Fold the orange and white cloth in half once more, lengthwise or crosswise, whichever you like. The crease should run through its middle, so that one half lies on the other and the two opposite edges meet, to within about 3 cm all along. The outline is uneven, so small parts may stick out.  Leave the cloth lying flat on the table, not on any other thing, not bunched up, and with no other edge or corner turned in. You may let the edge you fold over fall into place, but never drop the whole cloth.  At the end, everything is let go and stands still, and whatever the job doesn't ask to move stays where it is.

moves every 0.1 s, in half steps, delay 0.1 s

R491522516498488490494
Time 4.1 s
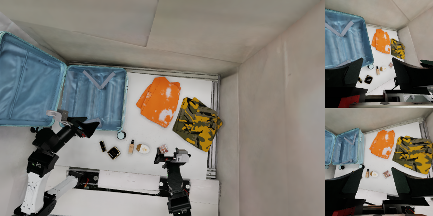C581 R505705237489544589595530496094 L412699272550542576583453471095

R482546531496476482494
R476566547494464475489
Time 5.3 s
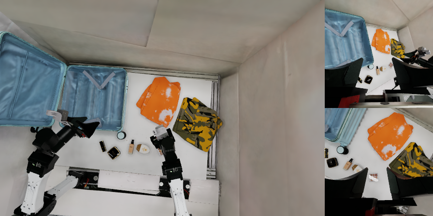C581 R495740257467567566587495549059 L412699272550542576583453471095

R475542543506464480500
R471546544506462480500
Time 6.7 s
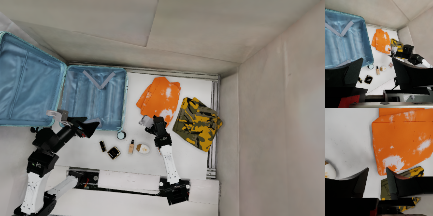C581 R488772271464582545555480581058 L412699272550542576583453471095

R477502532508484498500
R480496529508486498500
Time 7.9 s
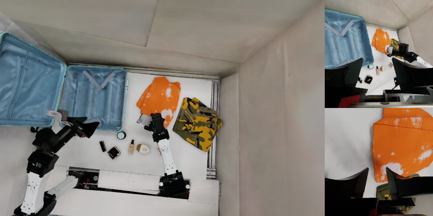C581 R487777275464583542546477586058 L412699272550542576583453471095

R485482514505496503500
R486486509505496503500
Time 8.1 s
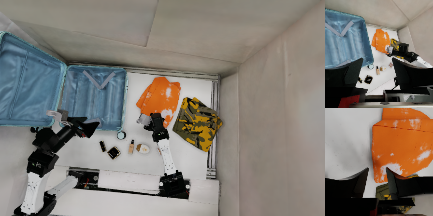C581 R486776277463582543546476586058 L412699272550542576583453471095

R494498501
R499504496
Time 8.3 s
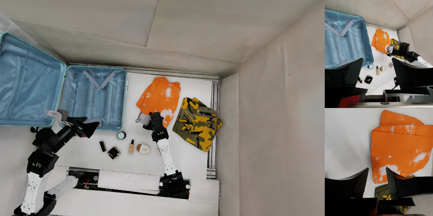C581 R485775277462582543545476586058 L412699272550542576583453471095

R502504498
R502504498
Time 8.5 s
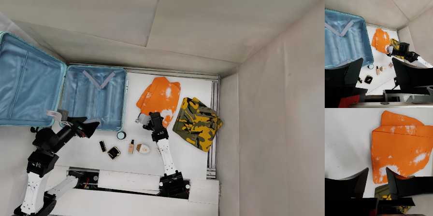C581 R485775277462582543545476586058 L412699272550542576583453471095

R502504498
R502504498
R502504498
R503504497
R503504495
R503504495
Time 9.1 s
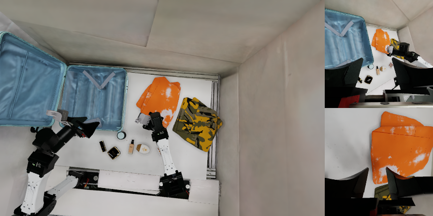C581 R484775277462582543545475586058 L412699272550542576583453471095

R503504495
R503504495
R501504496
hold
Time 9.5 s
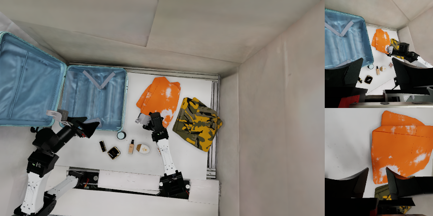C581 R485776277462582543545476586058 L412699272550542576583453471095

hold
hold
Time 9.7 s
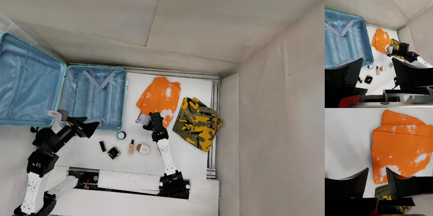C581 R485776277462582543545476586058 L412699272550542576583453471095

hold
R494526508
R489556515
R489558515
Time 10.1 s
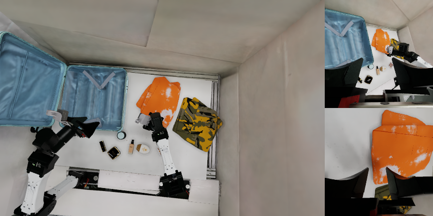C581 R484777277461581544545475586058 L412699272550542576583453471095

R487568515
R485560516
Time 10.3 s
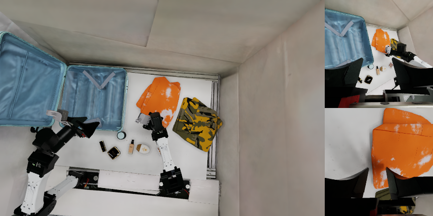C581 R484784278462583542544477587058 L412699272550542576583453471095

R486542518
R489540513
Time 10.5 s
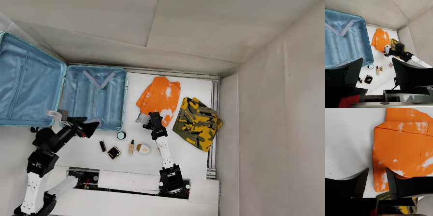C581 R483785280461581544544474586058 L412699272550542576583453471095

R494538501496502499460
R498536492491502498460
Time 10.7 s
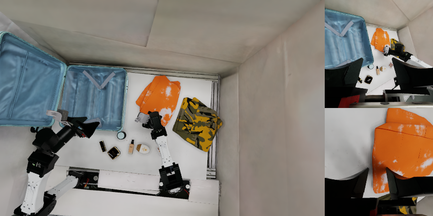C581 R482785282460579547544471585047 L412699272550542576583453471095

R500538484487502497460
R507540476485504495478
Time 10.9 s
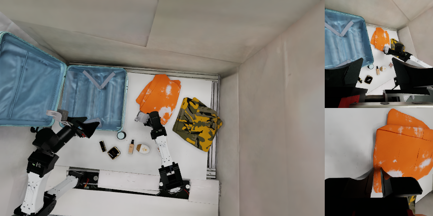C581 R481785283459578548544471585013 L412699272550542576583453471095

R507540478485504495485
R509538477485504495491
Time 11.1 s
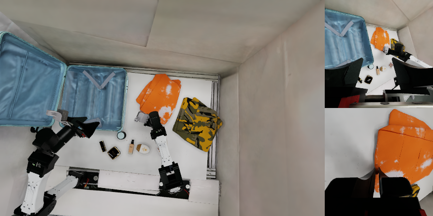C581 R481785283459578547544471585010 L412699272550542576583453471095

R510536479485504495491
R510534479487504495492
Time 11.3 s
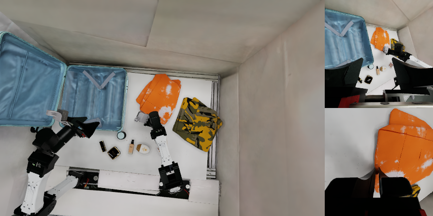C581 R481785283459578547544471585010 L412699272550542576583453471095

R510508479487504495492
R510482481487504495492
R513458485487504495492
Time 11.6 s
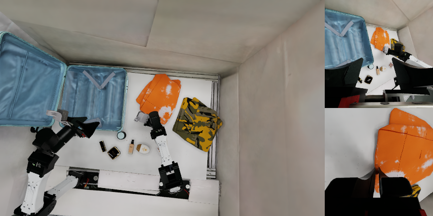C581 R481785283459579547544472585009 L412699272550542576583453471095

R512434489489504496492
R513414495491504498492
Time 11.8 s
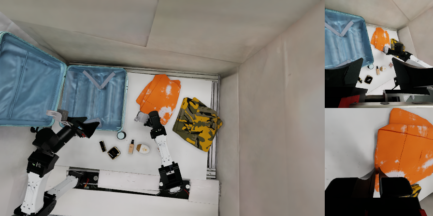C581 R481784281461582543543476587009 L412699272550542576583453471095

R512394508
R509402512
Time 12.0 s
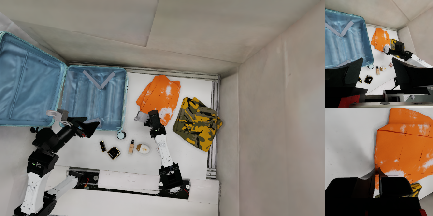C581 R481780280462584539543479588009 L412699272550542576583453471095

R507418511509502502492
R506438509509502502492
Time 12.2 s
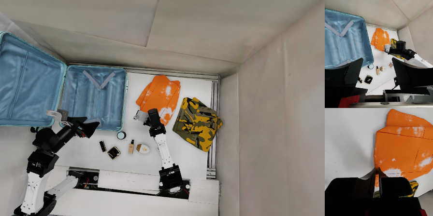C581 R481778280462584538543480588009 L412699272550542576583453471095

R507440511511502502492
R504438516513502503492
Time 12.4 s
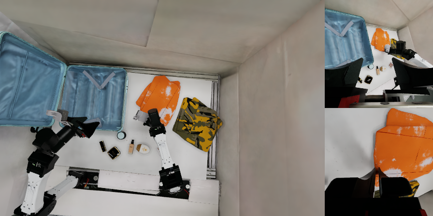C581 R482779279463585536543481588009 L412699272550542576583453471095

R503436520515502503492
R503438522515502505492
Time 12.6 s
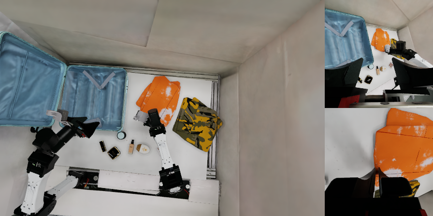C581 R482777279463585537543481588009 L412699272550542576583453471095

R503450520513502503492
R501472514509502502492
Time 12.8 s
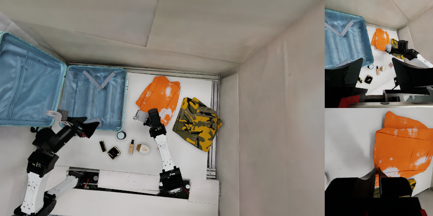C581 R482771281462582542544476587009 L412699272550542576583453471095

R499496506
R496510499
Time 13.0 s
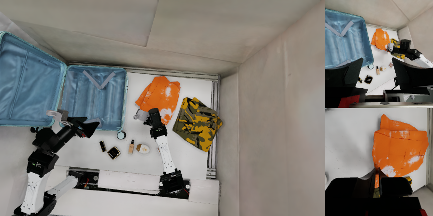C581 R483770282462582543545476586009 L412699272550542576583453471095

R496510499
R496510499
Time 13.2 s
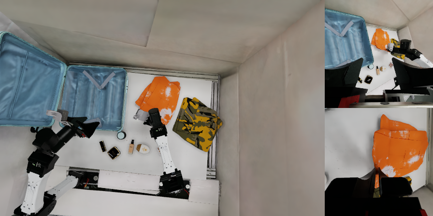C581 R483770282462582543545476586009 L412699272550542576583453471095

R498510500
R498510500
R500510500
R500510500
R500510500
R498508500
R498510500
R500508500
R500508500
R500506500
R498506500
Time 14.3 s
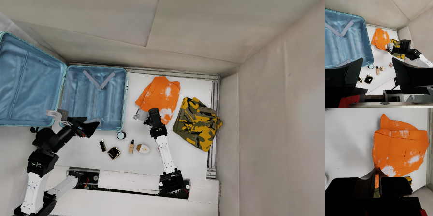C581 R483770282462582543545476586009 L412699272550542576583453471095

R500506500
R500504498
hold
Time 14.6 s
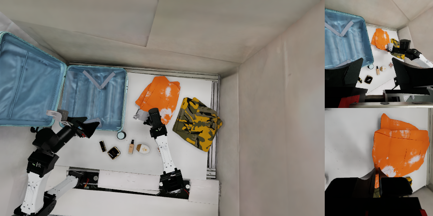C581 R483771282462582543545476586009 L412699272550542576583453471095

hold
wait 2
R487494472
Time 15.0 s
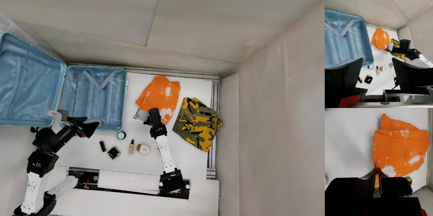C581 R482771282462582543545476586009 L412699272550542576583453471095

R475484446500498500492
R475480446
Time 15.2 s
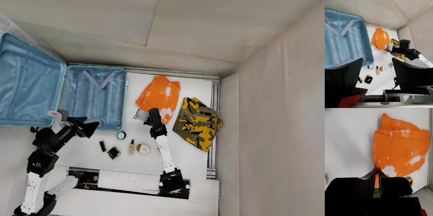C581 R481774278462583540544478587009 L412699272550542576583453471095

R471454437504496501492
R471434437509494502492
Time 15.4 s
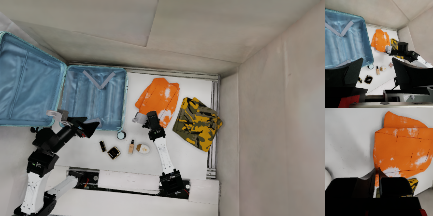C581 R479773275461583539543479588009 L412699272550542576583453471095

R478440439506496501492
R482440430506492501492
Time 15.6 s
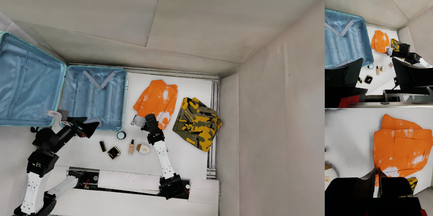C581 R477770271460582540542477588009 L412699272550542576583453471095

R488442423504488499492
R495450417500486498492
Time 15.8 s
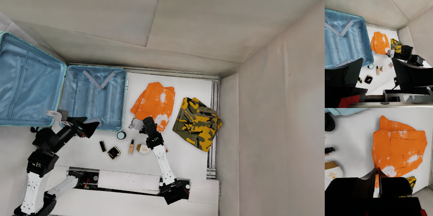C581 R476766265458582540539476589009 L412699272550542576583453471095

R502432403500478498492
R507418390502472498492
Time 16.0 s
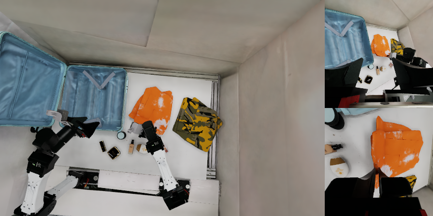C581 R475763261458581540538476589009 L412699272550542576583453471095

R510398399502472498492
R505382417501476496492
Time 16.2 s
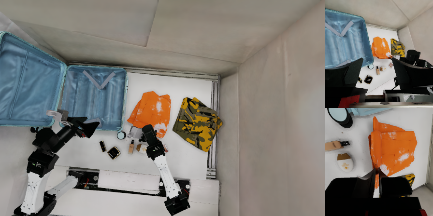C581 R476756254456581538533475591009 L412699272550542576583453471095

R509382477501484496492
R515384531503488495492
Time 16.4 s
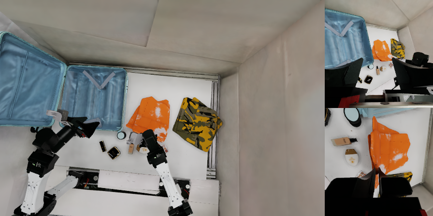C581 R477748251455581537530474592009 L412699272550542576583453471095

R523412563505492497492
R531448571501492496492
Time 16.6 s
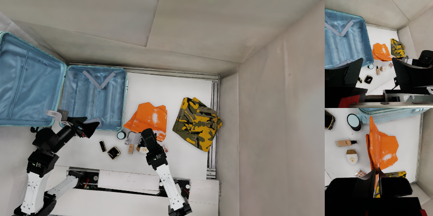C581 R477739258454579540529471591009 L412699272550542576583453471095

R534470566499492494492
R528474569503492495492
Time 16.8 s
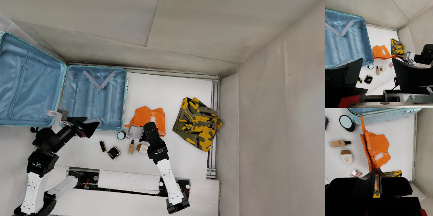C581 R480739264455581538529473592009 L412699272550542576583453471095

R526474576507492496492
R523476575510492498492
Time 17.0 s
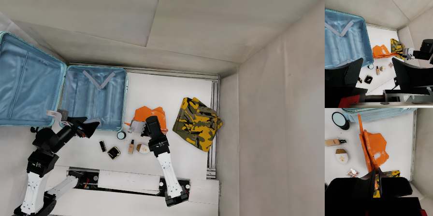C581 R482738270456581538528472592009 L412699272550542576583453471095

R524482579510492498492
R525488581512492499492
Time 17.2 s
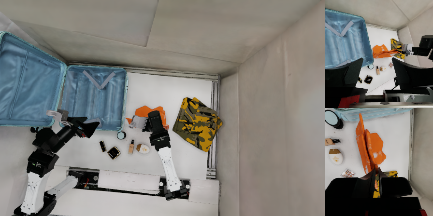C581 R483739276457581539528471592009 L412699272550542576583453471095

R525492581512492499492
R523502581512492499492
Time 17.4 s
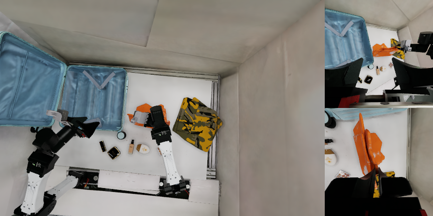C581 R485741283457581539528470591009 L412699272550542576583453471095

R521506583514492499492
R518510580514492499492
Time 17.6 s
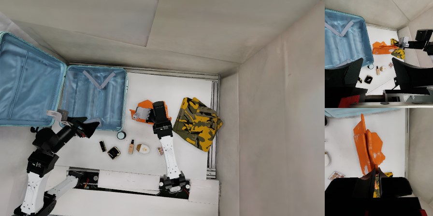C581 R487744289457581540527470591009 L412699272550542576583453471095

R518514580514492499492
R519516582515494501492
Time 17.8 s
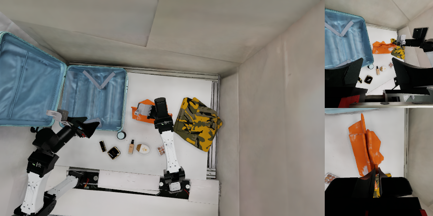C581 R489749295458581540527469591009 L412699272550542576583453471095

R518512580515494501492
R518516580515494501492
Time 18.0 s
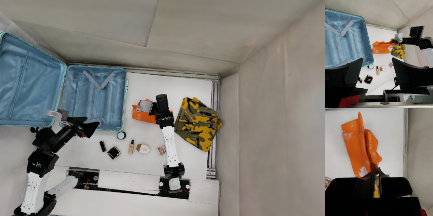C581 R491752299458581540527469591009 L412699272550542576583453471095

R515514576515494501492
R514512569515494501492
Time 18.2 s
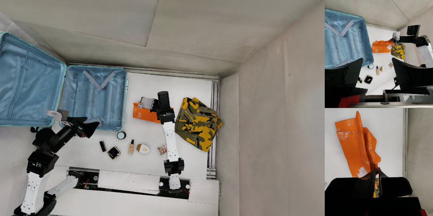C581 R492756305458581540527468591009 L412699272550542576583453471095

R512502553513494501492
R509502541511494502492
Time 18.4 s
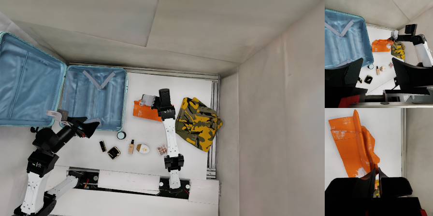C581 R493758309457580542527467591009 L412699272550542576583453471095

R508504533510494500492
R507506529508494500492
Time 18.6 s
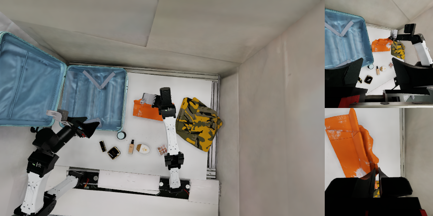C581 R493760311457580542526466590009 L412699272550542576583453471095

R506508527508496498492
R506508527506496499492
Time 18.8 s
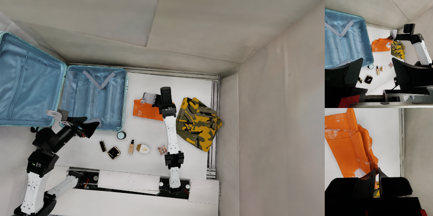C581 R493760312456579543526466590009 L412699272550542576583453471095

R505510523506496499492
R507510523506496499492
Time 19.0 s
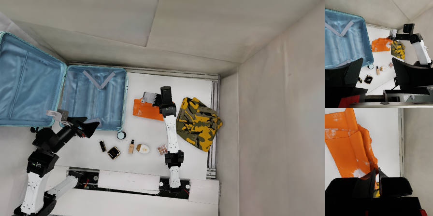C581 R493761314456579543526465590009 L412699272550542576583453471095

R508514519
R509518521
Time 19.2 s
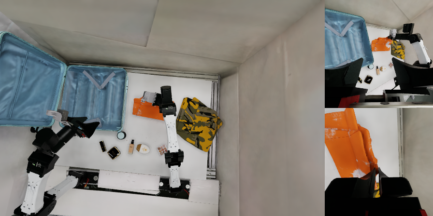C581 R493761314456578543526465590009 L412699272550542576583453471095

R508516519503496497492
R508516517503496495492
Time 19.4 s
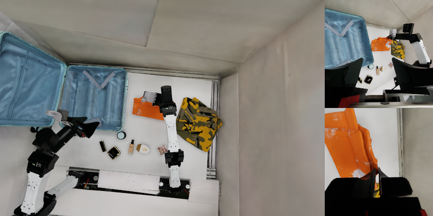C581 R493761314455578544526465590009 L412699272550542576583453471095

R509516514503496495492
R509516512503496495492
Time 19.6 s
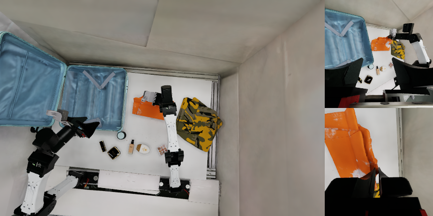C581 R493761315455578544526465590009 L412699272550542576583453471095

R510516510501496496492
R510516510501498496492
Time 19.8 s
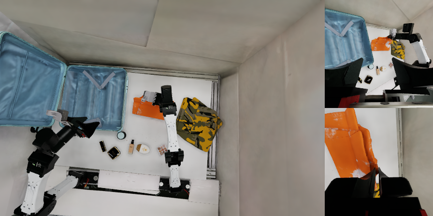C581 R493761315455577544526464590009 L412699272550542576583453471095

R510516510
R510512506
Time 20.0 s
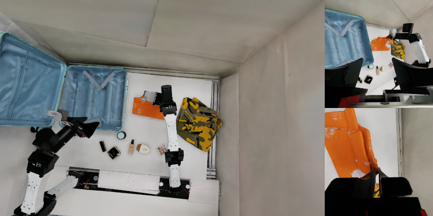C581 R493762316454577544525464590009 L412699272550542576583453471095

R509510504
R509510502
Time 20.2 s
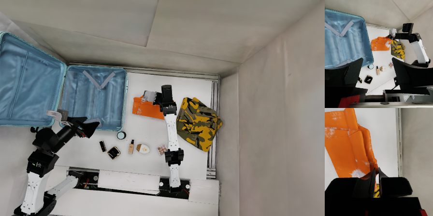C581 R493762316454577544525464590009 L412699272550542576583453471095

R508510500
R508510500
